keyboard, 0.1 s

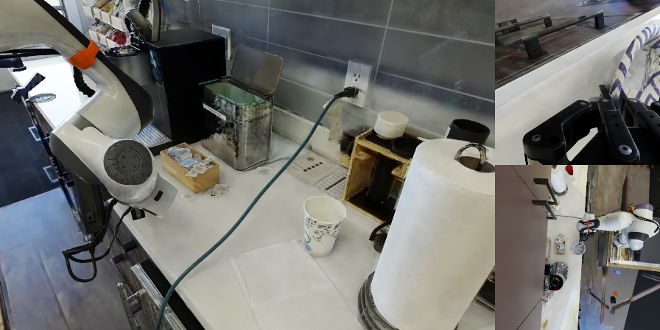R -280 505 629, -31 70 64, -30 -71 64, 13. Camera 553, 0 55 84, 100 -1 0

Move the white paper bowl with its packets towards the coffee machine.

> x13
